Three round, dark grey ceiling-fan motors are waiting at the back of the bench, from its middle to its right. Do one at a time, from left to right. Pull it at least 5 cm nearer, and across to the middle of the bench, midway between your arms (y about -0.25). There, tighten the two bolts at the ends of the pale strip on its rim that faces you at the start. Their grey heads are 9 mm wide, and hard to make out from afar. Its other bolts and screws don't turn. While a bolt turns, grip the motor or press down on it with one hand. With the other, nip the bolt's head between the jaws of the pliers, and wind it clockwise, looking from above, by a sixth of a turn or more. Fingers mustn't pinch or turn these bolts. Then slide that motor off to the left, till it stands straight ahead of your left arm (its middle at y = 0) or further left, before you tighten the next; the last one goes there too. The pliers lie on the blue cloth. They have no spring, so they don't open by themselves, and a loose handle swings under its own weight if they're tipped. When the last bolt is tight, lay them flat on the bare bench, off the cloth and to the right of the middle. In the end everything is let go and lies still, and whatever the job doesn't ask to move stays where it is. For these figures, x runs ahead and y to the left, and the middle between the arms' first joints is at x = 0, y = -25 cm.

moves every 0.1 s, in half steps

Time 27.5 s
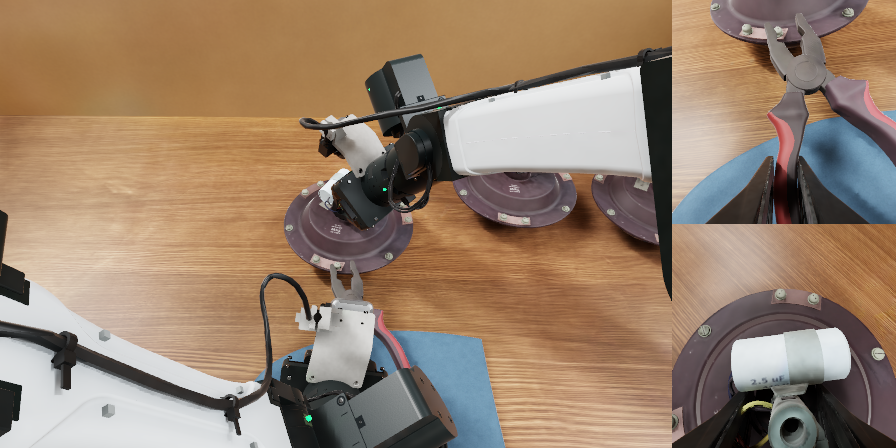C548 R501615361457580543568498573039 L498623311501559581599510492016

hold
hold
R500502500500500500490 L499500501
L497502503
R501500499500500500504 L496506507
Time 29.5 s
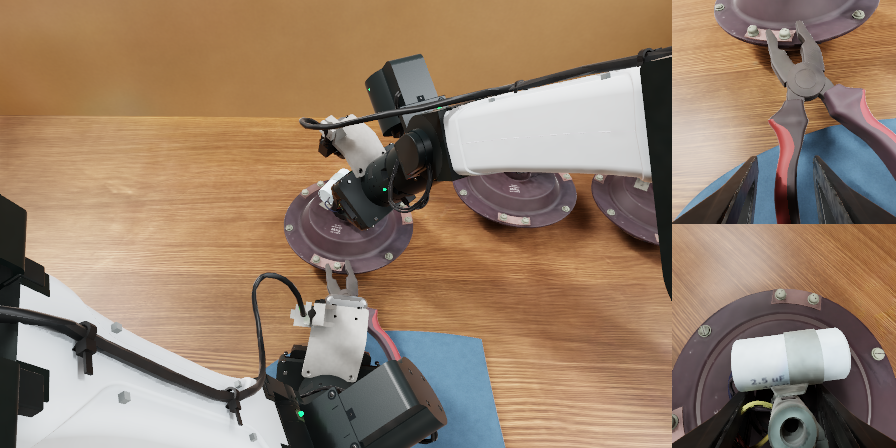C548 R501615361457580543568498573039 L496624313500558582599509493035

L500504497
R500502500500500500490 L500504497
hold
R500500500500500500504 L504494499499500499510
L506486500499500499510
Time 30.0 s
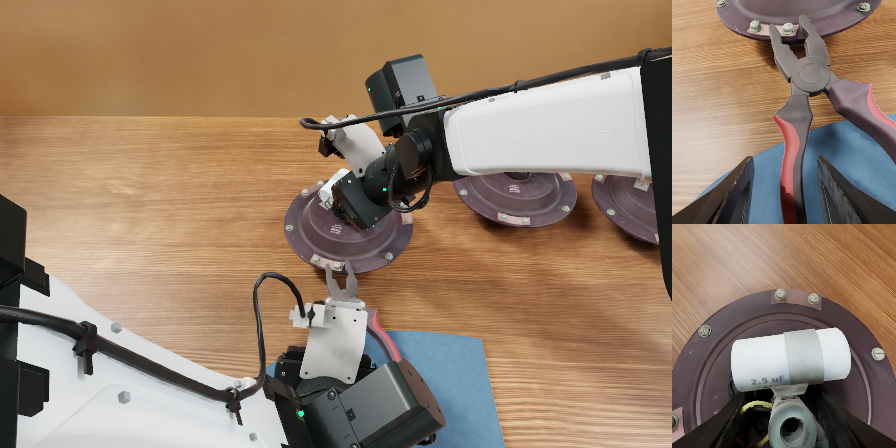C548 R501615361457580543568498573039 L495625312498559581599512493043

L508464503500500497507
L515440505502500493500
L522430509502496487500
L527434510500492483500
R500500500500500500490 L534460518495478480519
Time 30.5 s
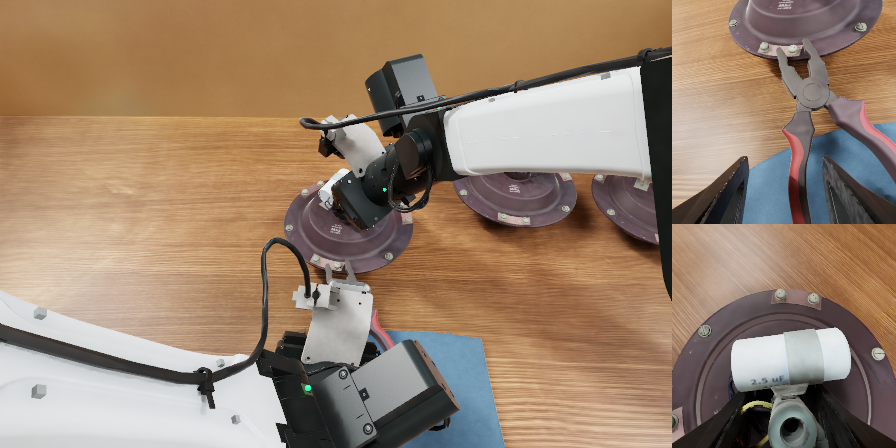C548 R501615361457580543568498573039 L495618313494561579599515495052

L539478523488466476519
R500500500500500500504 L546496528485458470531
L543516525482454470523
L534520518486462471516
L529518513492470474506
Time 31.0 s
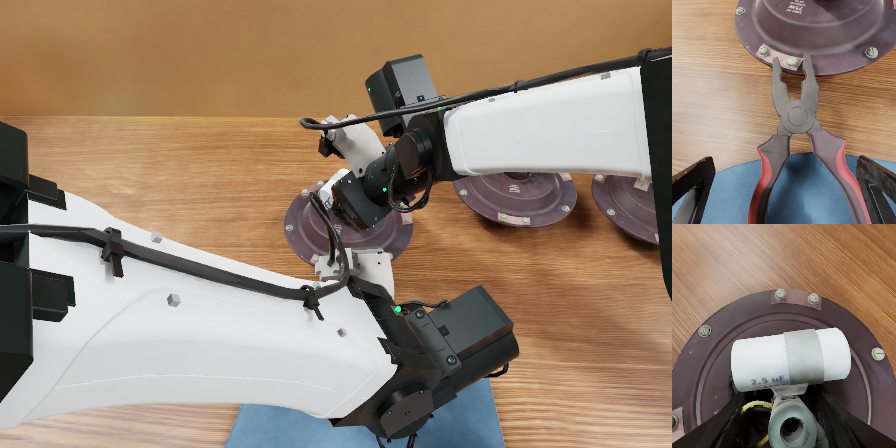C548 R501615361457580543568498573039 L501617318482569570598508518091

L518510505496482482500
L516506502496488487500
L510504499497494491500
R500500500500500500490 L510504502499496493500
L508504500
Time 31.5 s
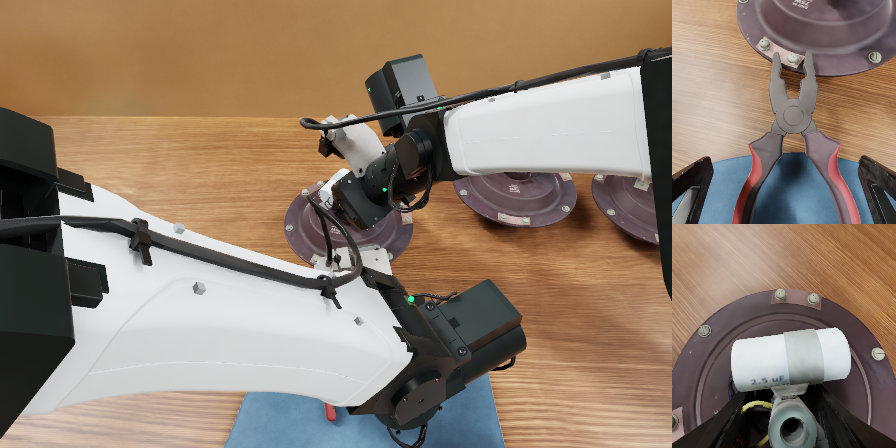C548 R501615361457580543568498573039 L502618318481571568597503524092

R500502500500500500504 L508504500
L508502500
L507502502
R501500499500500500490 L504500501
hold
